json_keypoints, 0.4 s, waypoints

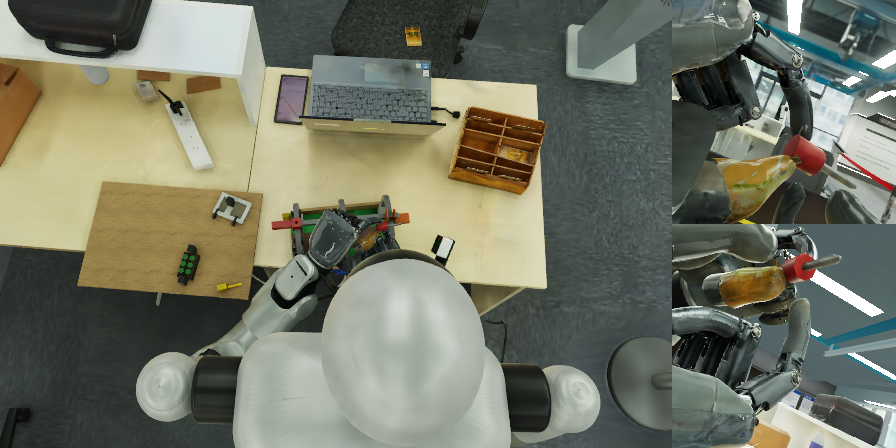R 310 -48 314, 30 25 92, 86 36 -37, 29, tips 27 109 126, 18 144 135, 2 107 74, -19 110 78, -39 109 74. L 316 -29 337, 51 -76 -40, -60 2 -80, 14, tips 56 -118 110, 56 -140 128, 28 -105 67, 7 -114 72, -12 -119 68. Camera -21 46 1323, 33 1 -94, 3 -100 0
{"right": {"points": [274.3, -78.1, 203.4, 289.2, -57.2, 323.1, 331.2, -39.7, 304.8], "thumb": [26.9, 108.5, 126.2], "index": [18.0, 143.7, 135.4], "middle": [2.0, 107.2, 74.1], "ring": [-19.5, 110.1, 77.6], "little": [-39.5, 108.7, 74.3]}, "left": {"points": [254.4, 62.4, 385.1, 305.3, -28.3, 322.8, 325.8, -29.1, 350.2], "thumb": [55.6, -117.8, 109.9], "index": [56.1, -140.0, 127.7], "middle": [28.3, -104.9, 67.4], "ring": [7.2, -114.0, 71.8], "little": [-12.5, -119.2, 67.9]}}

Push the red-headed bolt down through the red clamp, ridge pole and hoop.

{"right": {"points": [274.4, -79.7, 202.5, 287.9, -59.5, 323.1, 334.0, -40.8, 302.8], "thumb": [27.2, 109.4, 125.7], "index": [18.0, 143.4, 135.3]}, "left": {"points": [254.3, 62.3, 385.1, 309.5, -28.6, 328.6, 321.5, -29.1, 344.6], "thumb": [55.6, -117.7, 110.0], "index": [56.2, -140.5, 127.8]}}
